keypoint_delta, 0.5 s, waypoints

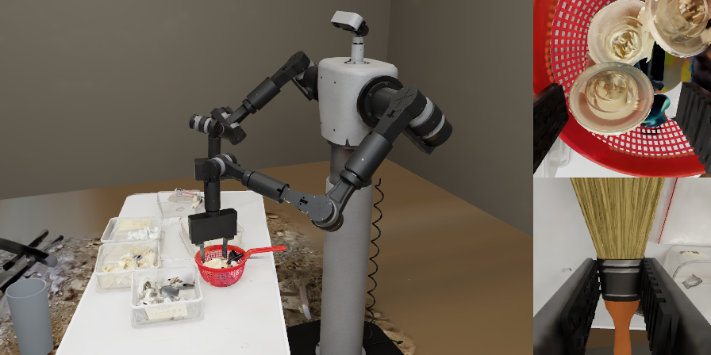R -208 769 1955, -7 97 24, -98 -2 -20, 23. L -163 795 1473, -1 100 0, 91 1 42, 64. Camera 893, 0 34 94, 100 0 0

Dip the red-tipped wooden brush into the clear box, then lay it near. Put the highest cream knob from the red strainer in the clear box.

R502501502476500494521501504 L504503501504500503496500499
